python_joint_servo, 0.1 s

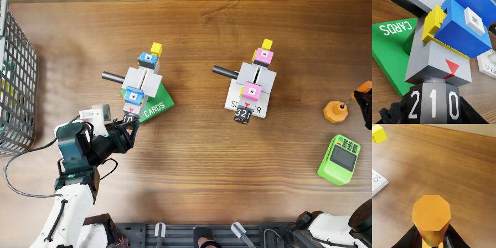R joints -45 90 57 -24 -51 -50, 346 -411 159, 79 32 -53, 36 -93 -2, 20. L joints 11 64 15 12 39 -16, 290 193 99, 73 -51 -47, -19 -80 57, 40. Camera 30 32 906, 30 1 -95, 0 -100 -1
right.servo_j([-0.788, 1.577, 0.992, -0.416, -0.893, -0.867])
right.gripper.move(0.020)
left.servo_j([0.184, 1.119, 0.256, 0.203, 0.677, -0.272])
left.gripper.move(0.040)

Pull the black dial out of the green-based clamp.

right.gripper.move(0.004)
left.servo_j([0.298, 1.281, 0.333, 0.176, 0.918, -0.218])
left.gripper.move(0.024)
